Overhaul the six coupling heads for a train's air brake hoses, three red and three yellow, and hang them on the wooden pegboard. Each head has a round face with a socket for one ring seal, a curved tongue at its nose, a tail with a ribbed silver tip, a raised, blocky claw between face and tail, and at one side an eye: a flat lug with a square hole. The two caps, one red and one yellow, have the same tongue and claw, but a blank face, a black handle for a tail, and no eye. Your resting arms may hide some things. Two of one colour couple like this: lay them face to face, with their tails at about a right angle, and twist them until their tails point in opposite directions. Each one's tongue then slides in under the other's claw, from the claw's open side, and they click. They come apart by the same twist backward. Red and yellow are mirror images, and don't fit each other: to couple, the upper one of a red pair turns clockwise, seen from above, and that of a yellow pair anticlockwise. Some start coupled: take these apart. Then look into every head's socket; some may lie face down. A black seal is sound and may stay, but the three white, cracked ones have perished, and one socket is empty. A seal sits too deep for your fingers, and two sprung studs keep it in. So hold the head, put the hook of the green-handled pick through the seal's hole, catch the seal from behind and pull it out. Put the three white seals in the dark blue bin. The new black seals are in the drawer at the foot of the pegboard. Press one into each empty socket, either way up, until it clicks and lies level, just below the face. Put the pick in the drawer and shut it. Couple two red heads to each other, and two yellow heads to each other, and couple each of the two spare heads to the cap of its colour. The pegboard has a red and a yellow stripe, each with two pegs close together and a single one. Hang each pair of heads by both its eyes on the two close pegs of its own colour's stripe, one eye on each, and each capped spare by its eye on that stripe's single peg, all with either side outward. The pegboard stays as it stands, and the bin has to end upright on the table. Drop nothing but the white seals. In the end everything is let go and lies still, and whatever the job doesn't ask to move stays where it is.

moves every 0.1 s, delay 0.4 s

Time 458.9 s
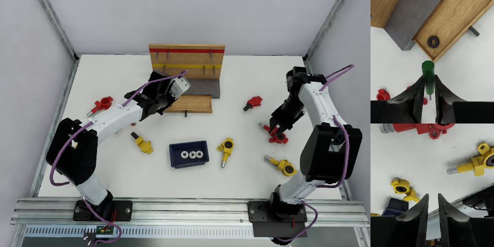C560 R581706360499600499565500424014 L483705396526572564560540430015

L527514501494514519490
L522510502495512516490
L525512502495514518490
L525515500493515520490
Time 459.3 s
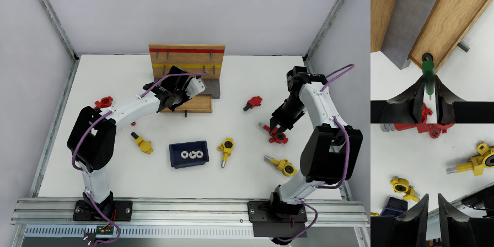C560 R581706360499600499566500424014 L492708398524578558546544423015

L521511501495512518490
L525514500494514519490
L522517496492515521490
L518512498494512518490
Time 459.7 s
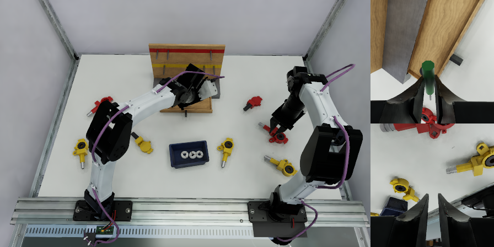C560 R581706360499600499565500424014 L502710402522582553530546416015

L515517498494511517490
L508521496493510518490
L504521503494508515490
L498525504495506512490
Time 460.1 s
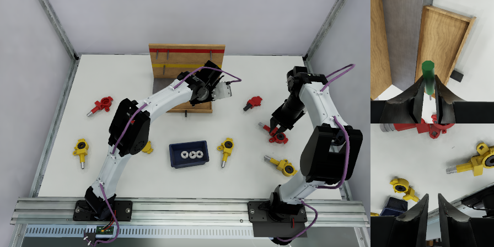C560 R581706360499600499565500424014 L515713407519585549513547413015

L489523496494504511490
L488519496495502509490
L491513500498501506490
L493511501498501505490
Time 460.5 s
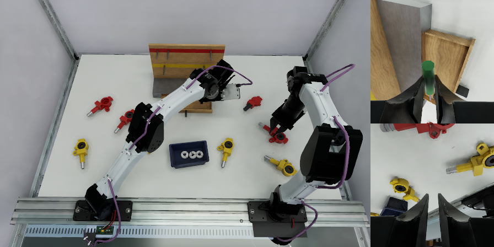C560 R581706360499600499565500424014 L520718409515588545503546411015

L493513500498501504490
L494515499499501504490
L494514499499500504490
L493514499499500504490
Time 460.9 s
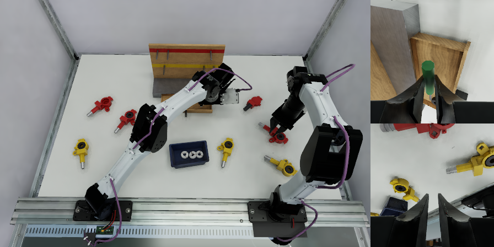C560 R581706360499600499565500424014 L519722409512590543499543410015

L495509500
L495510500
L494511498499500503490
L494509499499500503490
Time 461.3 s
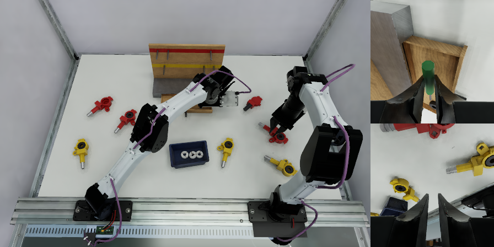C560 R581706360499600499565500424014 L519725409511590542498542409015

L493508498499500503490
L494504499
L494504499
L494502498
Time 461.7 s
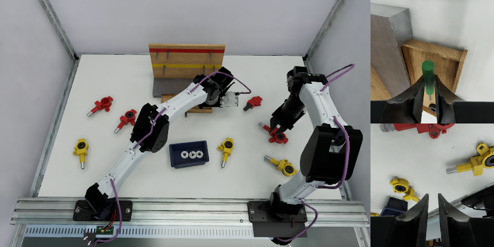C560 R581706360499600499565500424014 L519728409511590542498542409015

L494502498
L494502498
L494502498
L495501498
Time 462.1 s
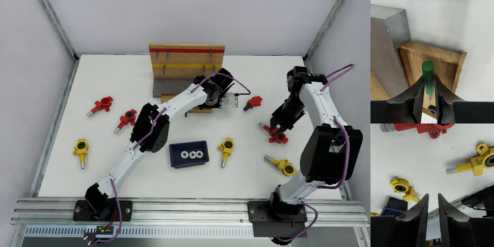C560 R581706360499600499565500424014 L519728409511590542498543410015

L497500498
L498499498
L499498498
L499499498
L499499498
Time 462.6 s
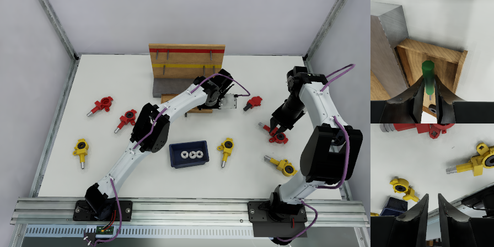C560 R581706360499600499565500424014 L518729409509590543496543410015

L499499498
L499499498
L499499498
L499498499
L500498499
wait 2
L501498500
L502498500
L502498500
L502498500
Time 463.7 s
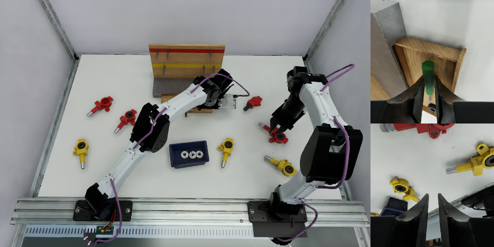C560 R581706360499600499565500424014 L517729409508590542496542409015

L502498500
L502498500501500499514
L502499500501500499513
L502499501501501500511
L501498502
L500498503
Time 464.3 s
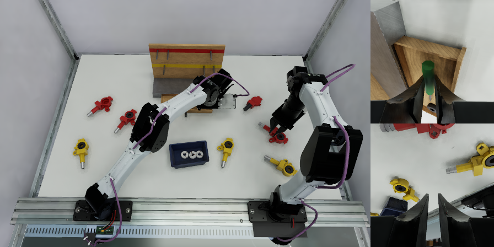C560 R581706360499600499565500424014 L517729409508591541497542409015

L500498503
L500499503
L501495502
L501491502
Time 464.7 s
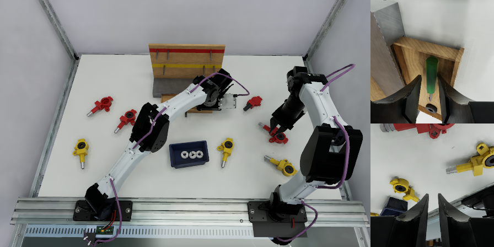C560 R581706360499600499565500424014 L517729408509591541498541409026

L501481499
L501471497
L500462492502499499500
L498458487502497499500
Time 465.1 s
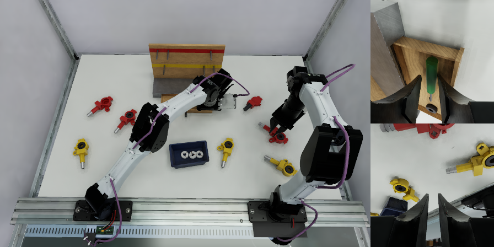C560 R581706360499600499565500424014 L517729408509591541497541409026

L493462487503491497500
L491467489504485494500
L488476492505479492518
L487484496506476491518
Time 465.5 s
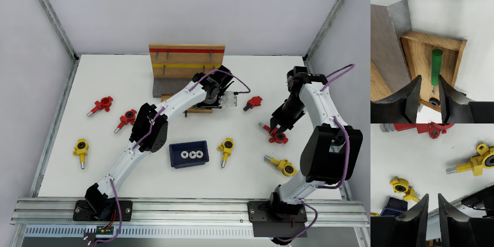C560 R581706360499600499565500424014 L517722407510591541498541409026

L489487502507473489513
L489487505508472488500
L489485507509471487500
L488484507510471487500
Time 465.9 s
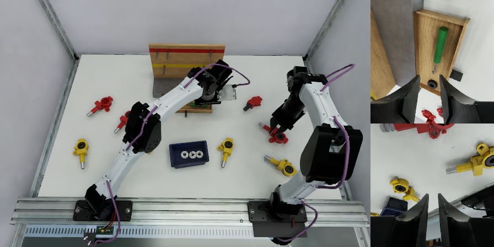C560 R581706360499600499565500424014 L513713404509589544510543411037

L487484508510471487500
L485484510510471487500
L484487510510470487500
L482489510510470487500
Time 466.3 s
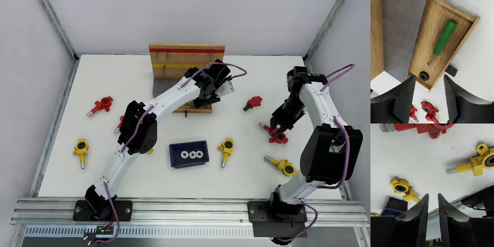C560 R581706360499600499565500424014 L510710403505586550537545419044

L482491510510469487500
L483492510510470487500
L484492510511470487500
L483495510510470488500
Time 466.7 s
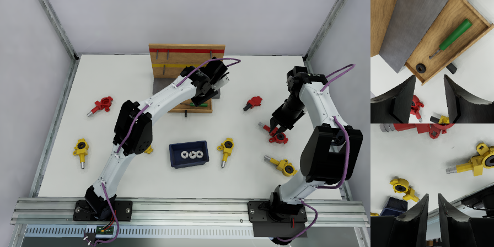C560 R581706360499600499565500424014 L506707403501583556557545431044

L483496509510469488500
L482497510511469487500
L481500509511469488500
L480501508511470488500
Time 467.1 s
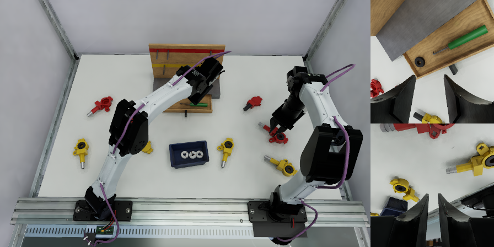C560 R581706360499600499565500424014 L501705404494579560578541454044

L482500510511470488500
L482502510511470488500
L482503510511469488500
L480506508511469488500
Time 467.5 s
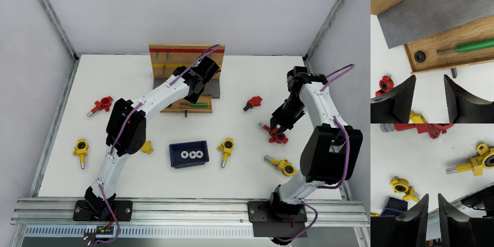C560 R581706360499600499565500424014 L497706405486577562591535478044

L479508507511469489500
L479509507511470489500
L480508508511470489500
L480508508511470489500
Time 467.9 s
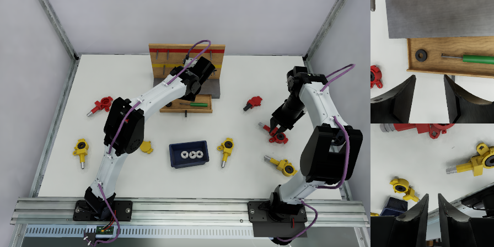C560 R581706360499600499565500424014 L493708406478575562597525504044

L480509509511471490500
L480512508510472492500
L483510506507479495500
L485512506505485498500
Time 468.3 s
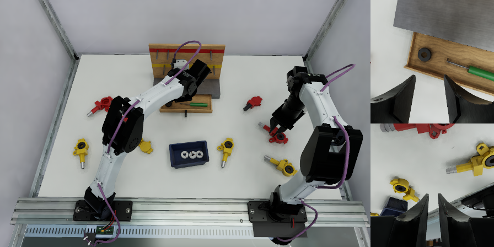C560 R581706360499600499565500424014 L488712406471574560595513530044

L486516505503490501500
L486518504502493503500
L488517506503494503500
L490514508503495503500
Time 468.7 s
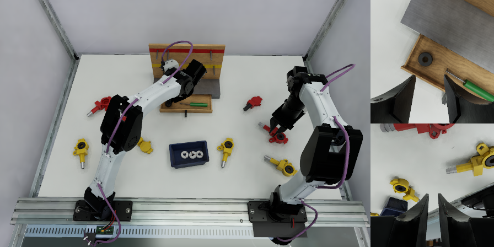C560 R581706360499600499565500424014 L486713408467574559587501549044

L491513509503495503500
L491514509503496503500
L490515508502496504500
L490515507502496504500
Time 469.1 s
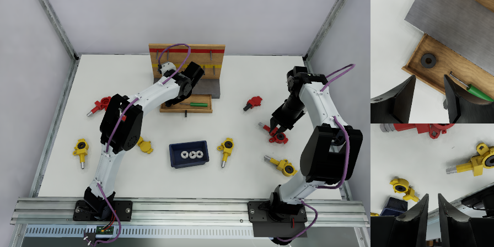C560 R581706360499600499565500424014 L484717407465574557586501551044

L491513506501497504500
L491513506501497504500
L491513504501497505500
L491512504501497505500
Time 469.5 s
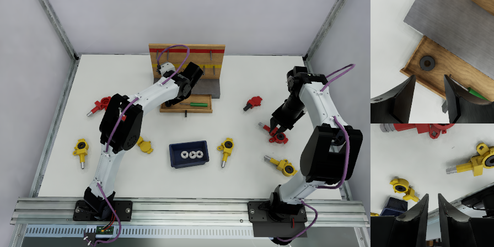C560 R581706360499600499565500424014 L484717408465574558585499552044

L492512504500497505500
L492512503500497505500
L494511502500498504500
L497507502
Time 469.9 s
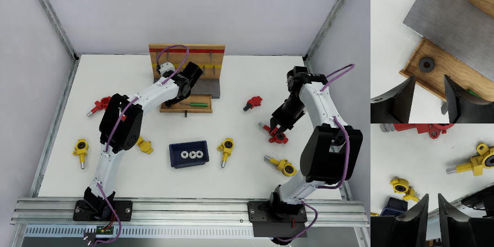C560 R581706360499600499565500424014 L483718409465573558585499553044

hold
hold
hold
hold
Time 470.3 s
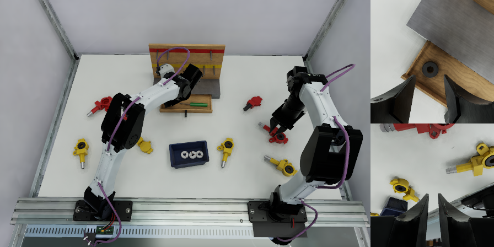C560 R581706360499600499565500424014 L481721409461572558584502554044

hold
L500502501
L500504502
L498508503
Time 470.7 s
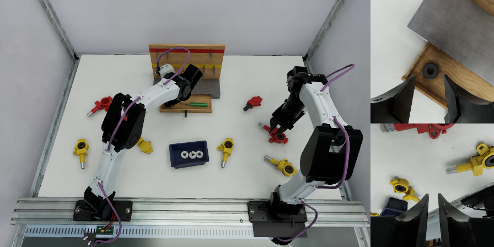C560 R581706360499600499565500424014 L481721410460571558584502555044

L497511504
L496512503
L497513501
L498513499
L499511499
L499510499
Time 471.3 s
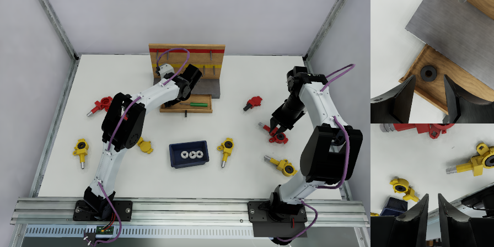C560 R581706360499600499565500424014 L481722411460571559583500556044

L499510499
L499510498
L499509498
L499507498
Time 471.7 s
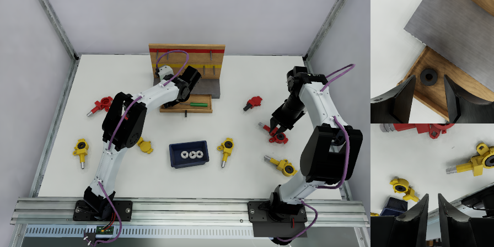C560 R581706360499600499565500424014 L481725412460571559583500556044

L499505498
L499504498
L498504497497501501500
L498504497
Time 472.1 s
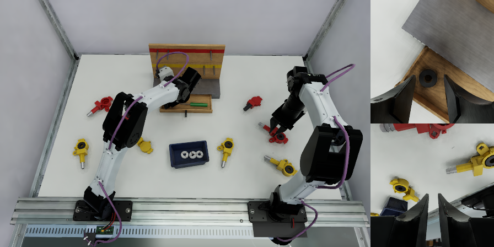C560 R581706360499600499565500424014 L481726412460571559583500556044

L499504497
L499503497
L500501498
L500501498
L501501498
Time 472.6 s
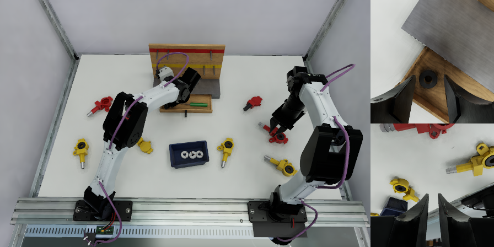C560 R581706360499600499565500424014 L480727412460571558583501556044

hold
hold
hold
L501498501
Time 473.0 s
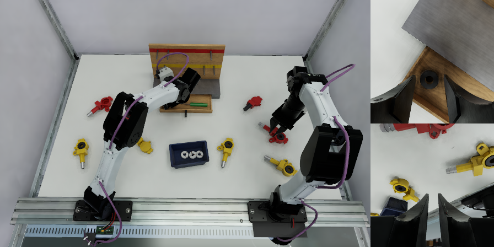C560 R581706360499600499565500424014 L480727411460571558583502555044

L501497502
L501497502
L501498501
L501499501500500500500
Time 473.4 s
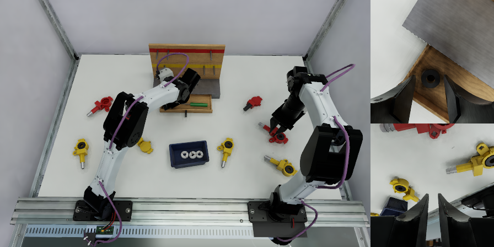C560 R581706360499600499565500424014 L480728411460572557583503555044

hold
hold
hold
hold
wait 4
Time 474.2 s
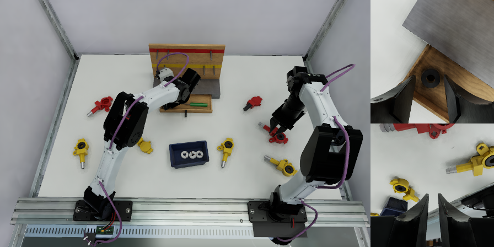C560 R581706360499600499565500424014 L480728411460572557583503555044

L500500500500500500460
L500500500500500500460
L500500500500500500469
L500500500500500500471
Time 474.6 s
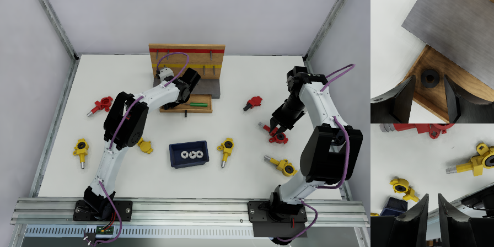C560 R581706360499600499565500424014 L480728411460572557583503555044

L500500500500500500471
L500500500500500500471
L501494499
L502488498
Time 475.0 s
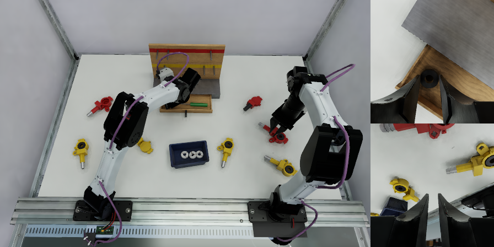C560 R581706360499600499565500424014 L480728411460572557583503555030

L503477494501501499490
L505467490502503499490
L500465484502510499490
L494459482503516498490
L484460480503523497490
L478463486504527496490
